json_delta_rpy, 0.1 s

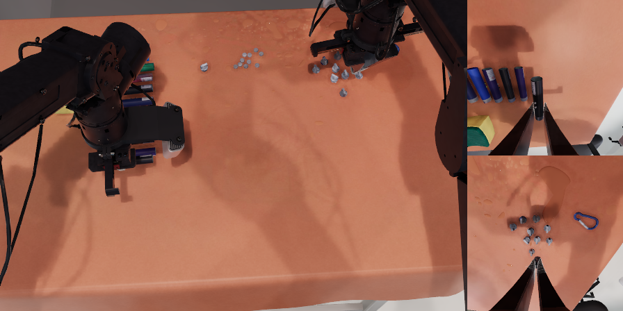R 471 -218 56, 0 3 -100, 21 -98 -3, 3. L 335 143 51, -4 1 -100, -100 -7 4, 12. Camera -31 -9 850, 42 -2 -91, -4 -100 0

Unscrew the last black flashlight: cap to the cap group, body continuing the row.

{"right": {"position": {"x": -0.2, "y": 0.8, "z": 0.5}, "grip": 0.00}, "left": {"position": {"x": 0.0, "y": -0.3, "z": 0.1}, "grip": 0.00}}
